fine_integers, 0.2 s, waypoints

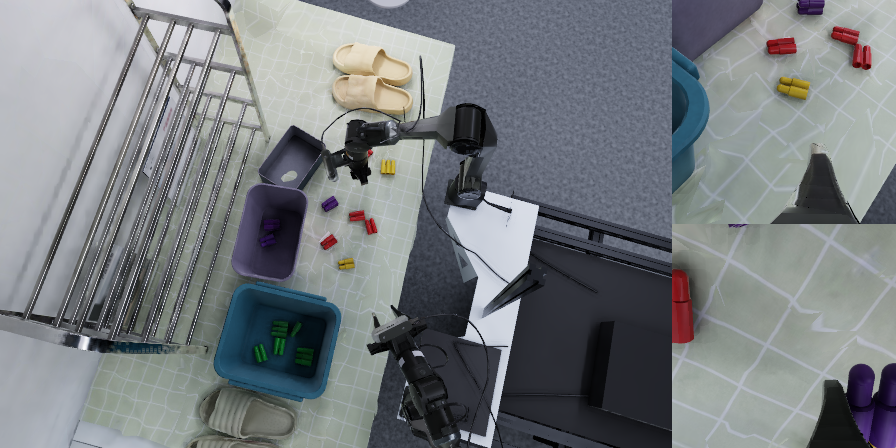R 305 -272 69, -4 -6 -100, 51 -86 3, 43. L 146 112 178, 50 -64 -58, -77 -64 5, 43. Camera 239 219 1309, 6 -25 -97, -97 -26 0
30519,-27231,6923,29824,8198,-878,4284,14612,11243,17816,22496,-10181,11242,4293

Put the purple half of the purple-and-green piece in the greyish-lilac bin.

30633,-27101,7750,29864,8182,-686,0,14609,11284,17840,22487,-10177,11242,4296
